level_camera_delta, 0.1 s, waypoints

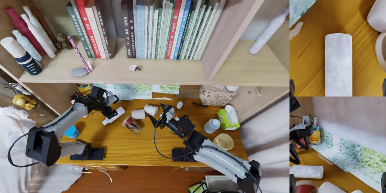R 65 663 336, -71 5 70, 70 -2 72, 92. L -210 789 413, 36 88 32, 67 -1 -74, 93. Camera 911, 1 84 54, 100 -1 0

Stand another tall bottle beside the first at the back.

R482514489497496498500 L501500500500501500499
